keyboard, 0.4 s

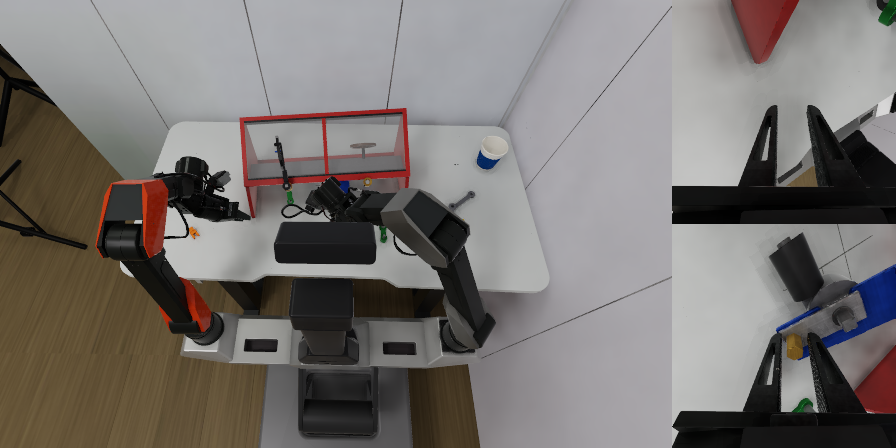R 1 844 502, -14 83 55, 45 -44 78, 22. L -267 824 473, 55 81 20, 83 -51 -21, 24. Camera 892, -1 87 48, 100 2 0

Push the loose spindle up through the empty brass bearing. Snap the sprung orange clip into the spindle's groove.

R> d15 r22 s22 e4 j3 x2 L> a28 f6 w12 k8 q7 j4
